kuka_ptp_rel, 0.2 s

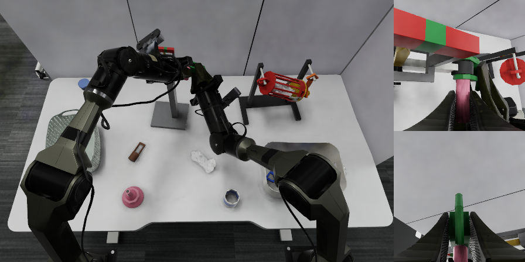R joints 39 121 -74 23 -59 96, 494 7 280, 92 32 23, 6 47 -88, 17. L joints -20 111 -112 -28 57 -13, 464 40 299, 43 -58 -69, -9 -79 61, 12. Camera -1 11 857, 46 0 -89, -1 -100 0

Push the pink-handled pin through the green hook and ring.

R: GRIP(0.0)
L: PTP_REL {A1 -0.07, A2 -0.07, A3 -0.35, A4 0.58, A5 0.64, A6 -1.02}
L: GRIP(27.0)
